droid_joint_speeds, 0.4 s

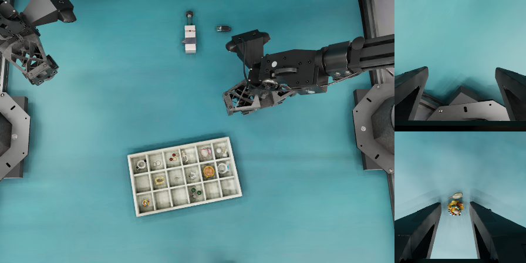R joints -13 12 34 0 45 63, 64 -147 13, -1 -2 -100, 27 -96 2, 25. L joints 43 -22 49 0 64 7, 139 314 109, -1 1 -100, -81 -59 0, 63. Camera -152 -8 794, 20 0 -98, -2 -100 0

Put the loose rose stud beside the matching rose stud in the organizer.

[0.01, 0.00, 0.00, 0.00, 0.00, 0.01, 0.63, 0.00, 0.00, 0.00, 0.00, 0.00, 0.00, 0.01]
